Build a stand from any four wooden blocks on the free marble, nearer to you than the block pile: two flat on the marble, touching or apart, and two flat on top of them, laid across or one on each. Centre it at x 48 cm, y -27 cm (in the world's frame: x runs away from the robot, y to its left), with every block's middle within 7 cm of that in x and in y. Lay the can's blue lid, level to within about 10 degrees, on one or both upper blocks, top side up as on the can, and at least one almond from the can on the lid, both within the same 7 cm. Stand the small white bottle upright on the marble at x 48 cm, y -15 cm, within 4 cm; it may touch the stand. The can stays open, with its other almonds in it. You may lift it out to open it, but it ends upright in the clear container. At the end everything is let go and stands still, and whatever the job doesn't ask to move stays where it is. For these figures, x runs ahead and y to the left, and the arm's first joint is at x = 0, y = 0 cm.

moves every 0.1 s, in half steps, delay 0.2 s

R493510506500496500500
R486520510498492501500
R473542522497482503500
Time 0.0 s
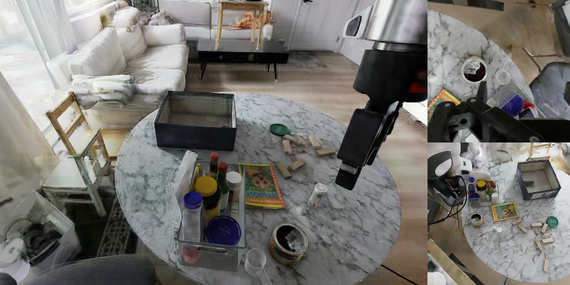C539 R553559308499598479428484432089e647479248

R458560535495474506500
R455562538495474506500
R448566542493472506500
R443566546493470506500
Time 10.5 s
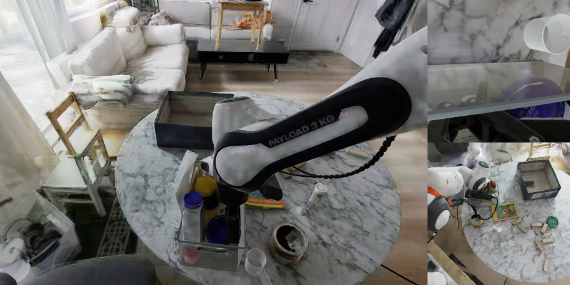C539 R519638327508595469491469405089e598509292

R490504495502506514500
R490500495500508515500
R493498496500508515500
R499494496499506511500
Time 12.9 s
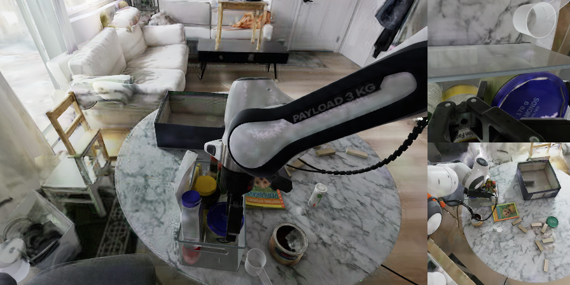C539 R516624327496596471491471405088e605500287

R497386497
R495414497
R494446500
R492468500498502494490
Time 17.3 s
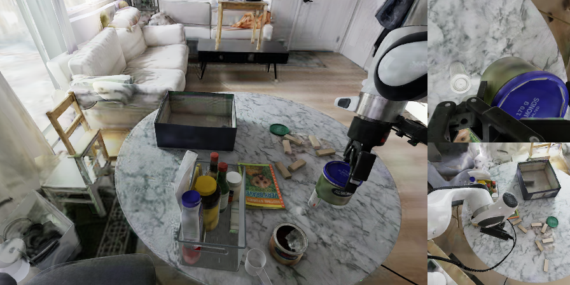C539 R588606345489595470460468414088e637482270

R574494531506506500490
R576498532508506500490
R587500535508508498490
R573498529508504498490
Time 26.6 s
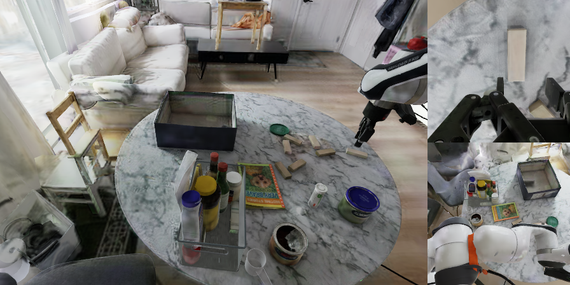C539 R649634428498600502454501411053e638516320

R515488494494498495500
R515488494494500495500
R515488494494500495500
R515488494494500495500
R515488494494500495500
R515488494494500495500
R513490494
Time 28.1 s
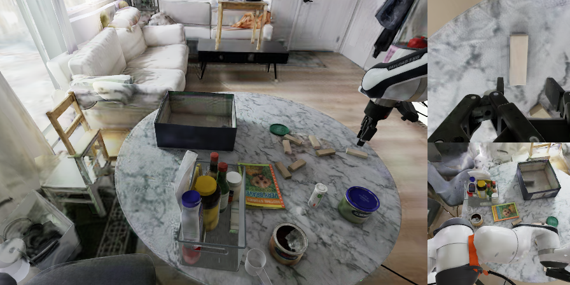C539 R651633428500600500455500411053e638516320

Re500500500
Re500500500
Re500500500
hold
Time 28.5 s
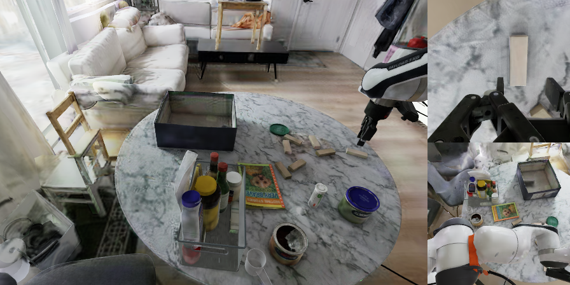C539 R651633428501600500454500411053e638517320

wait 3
R503510497501496502500
R509520495501494502500
R515542494501492502500
R517562495501488502500
R512570499501490502500
R506570507503492503500
R498558513505494503500
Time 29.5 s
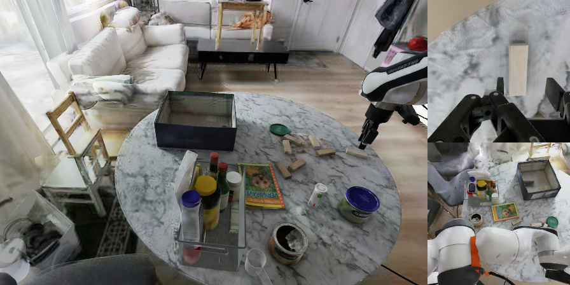C539 R654637426501600498455499411053e639518321

R493548519507494504500
R492538521507494504500
R492532521507494504500
R493526519507496504500
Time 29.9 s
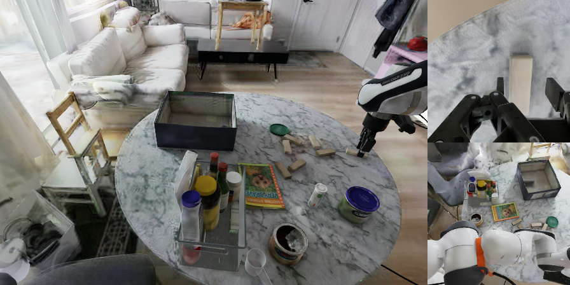C539 R655646425502600496456498410053e639522324

R493524519508496506500
R492520517508496506500
R492518517506496507500
R492514517506496507500
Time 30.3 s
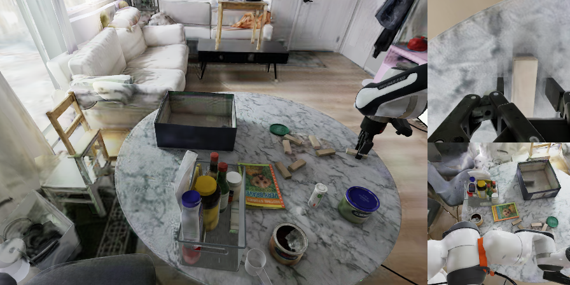C539 R655648426503600497457498410053e639524325

R492512517506496507500
R492512515506496507460
R491512513506496507460
R492514509506496505460
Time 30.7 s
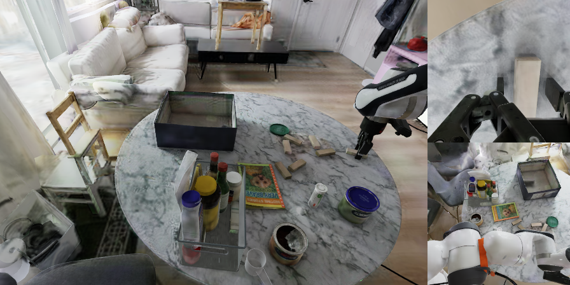C539 R655649426502600497457498410051e639525325

R491516505503498503461
R490518501503498503471
R490518501503498503475
R490518501503498503475
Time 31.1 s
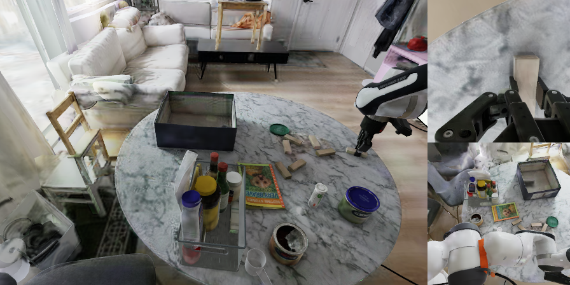C539 R655648428502600499458500409025e640525325

R490518501503498503475
R490518501
R490518501
R490518501
R493518498
R494504495
R494490495
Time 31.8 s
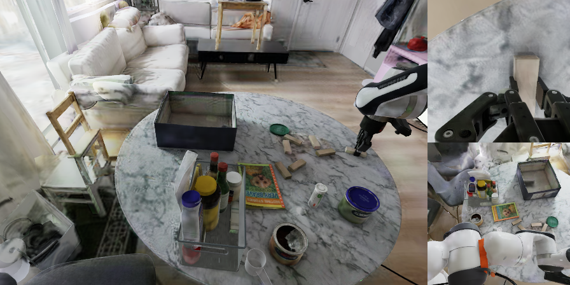C539 R655648428501600499458500409025e640525325

R495456491
R495422489
R495410489
R495406483
R499428475
R502452470
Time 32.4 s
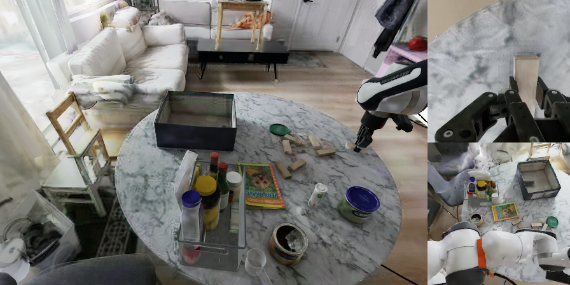C539 R654643430500600502458502409025e640523324

R505472467494500500490
R506480469493500498490
R506480471493498498490
R505478474
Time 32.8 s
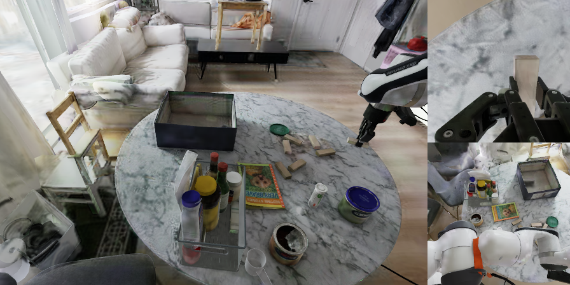C539 R653638430499600502458502409025e640520322

R505478476
R506478477
R506478477
R506478477
R506478477
R506478477
R506478479
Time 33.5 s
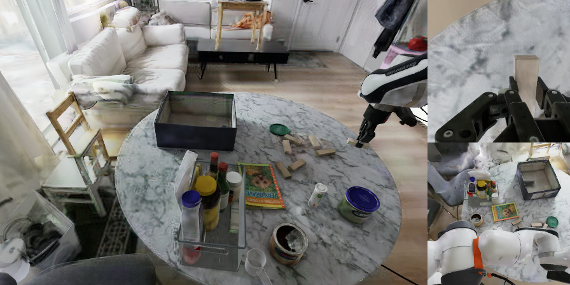C539 R653638430499600501458501409025e640519322

R506482484
R504488486
R502496493
R501502496
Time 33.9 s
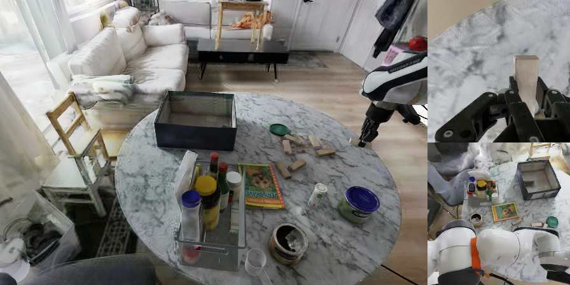C539 R654636428500600499459499409025e640518321

R501504498
hold
hold
hold
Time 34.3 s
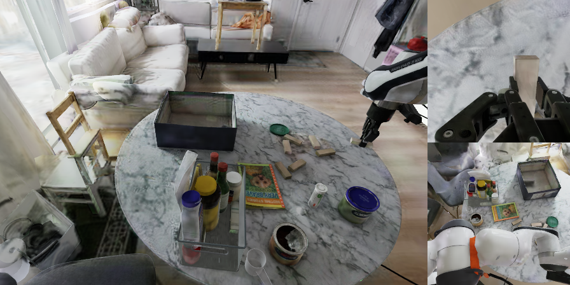C539 R654635427500600499459499409025e639517321

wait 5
R494502495502506499490
R486502487502512499490
R467502466502528499490
R450502450504540501490
R437500435504550501490
R431498427505554503490
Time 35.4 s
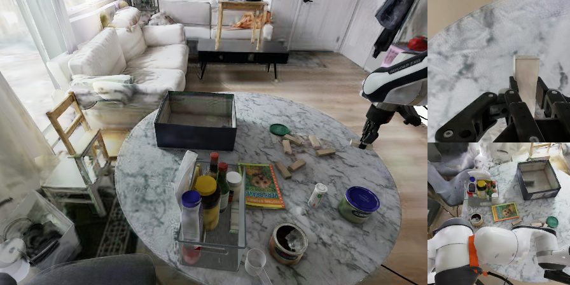C539 R652636424501600498454499411025e638515319

R447496440505544503490
R449496440505546503490
R449496438505550503490
R459496452505542503490
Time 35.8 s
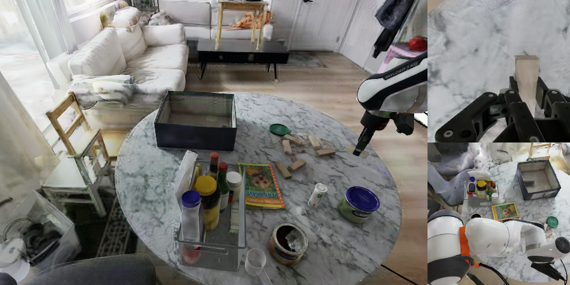C539 R643637414502600498436499423025e633509314

R451496448505544503490
R446496443506548505490
R455496455506542505490
R450496450505544503490
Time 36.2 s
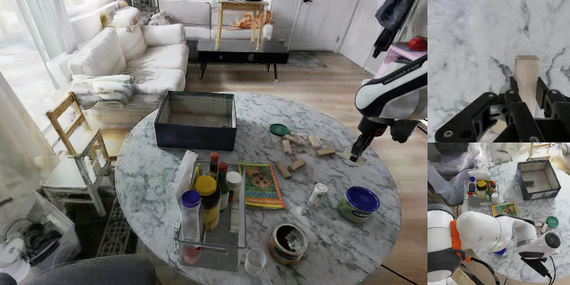C539 R637637406502600498422500437025e629505309

R446496445505548503490
R457496459505540503490
R451496454505544503490
R451496452507552502490
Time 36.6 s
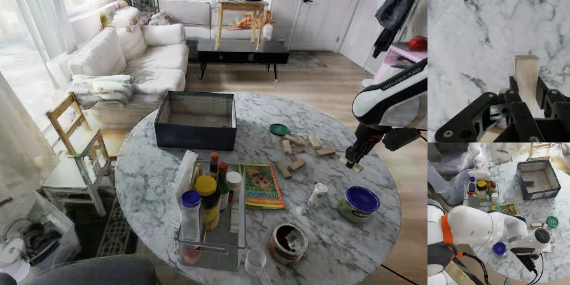C539 R630637398502600497413500451025e626501304

R454502457507550502490
R460506464507546502490
R470518475505532503490
R479528485505520503490
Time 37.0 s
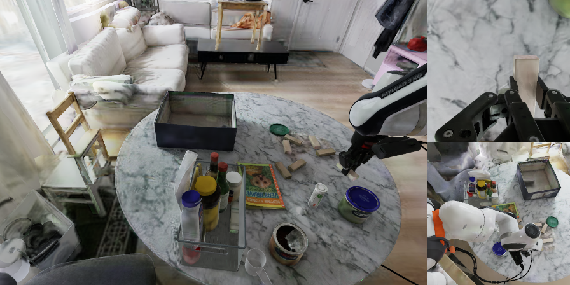C539 R623638389502600497404501472025e623498299

R487524498505514503490
R489526505505510503490
R489530514505508503490
R490528515505508503490
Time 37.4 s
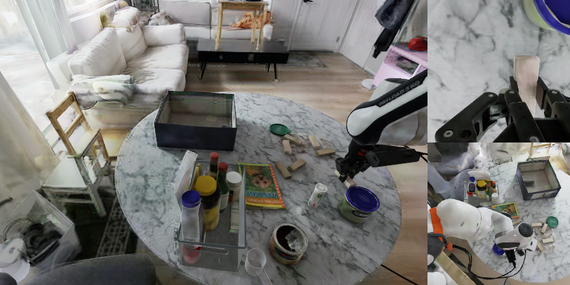C539 R620641384501600497402501480025e622498298

R491532519505506503490
R491530519505506503490
R494528521505506503490
R494526523505504503490
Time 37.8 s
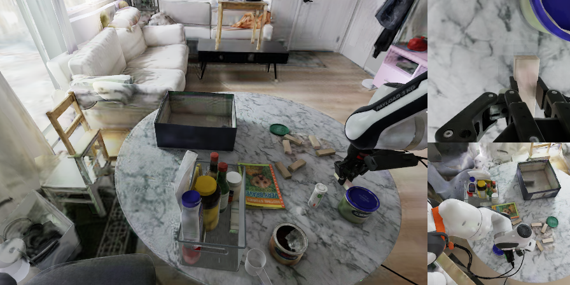C539 R620644383501600498402501482025e621499299

R494526523505504503490
R494526523505504503490
R494524523505504503490
R494520523505502503490
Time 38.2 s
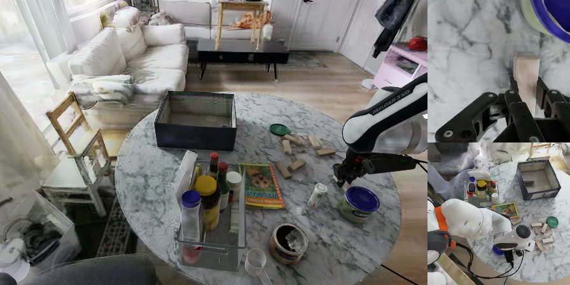C539 R620647383502600498402501482025e620500300

R493516525503502503490
R493512525504502505490
R493510525504502505490
R493510525504502505490
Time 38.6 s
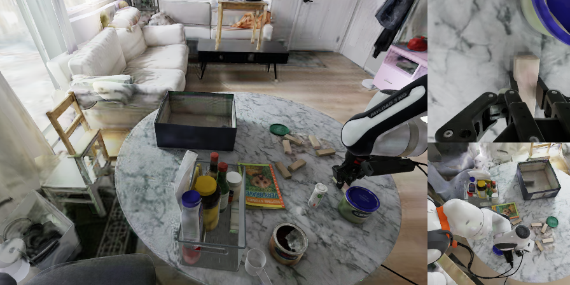C539 R620648383502600498402502482025e620501300

R493510525505502503490
R491508526505502503490
R491508526505502503490
R493510525505502503490
